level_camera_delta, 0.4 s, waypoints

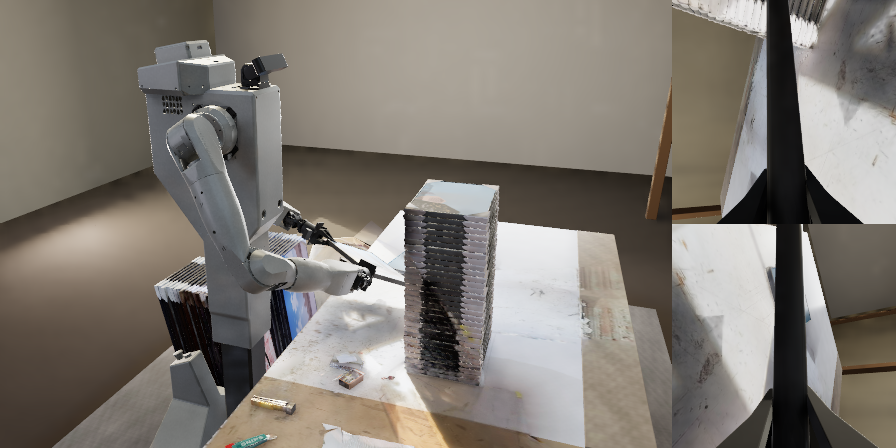R 120 919 1995, 27 31 91, 40 -90 18, 18. L -13 911 2263, 83 33 -45, -43 89 -14, 18. Camera 1142, 0 34 94, 100 0 0

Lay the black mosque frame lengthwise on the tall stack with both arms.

R506344522508504488482 L519338526505508490482
